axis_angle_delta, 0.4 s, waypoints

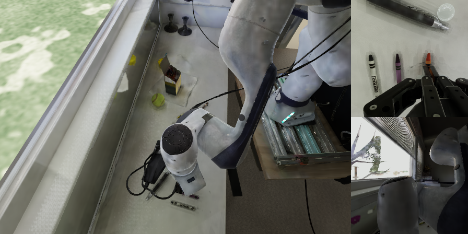R 476 299 21, -9 4 -100, -36 -93 -1, 6. Camera 517 452 721, -3 -52 -85, -100 6 0

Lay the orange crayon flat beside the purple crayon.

position: -0.2 0.1 -0.2; rotation: -0.21 0.17 0.96 1.7; gripper: 0.0
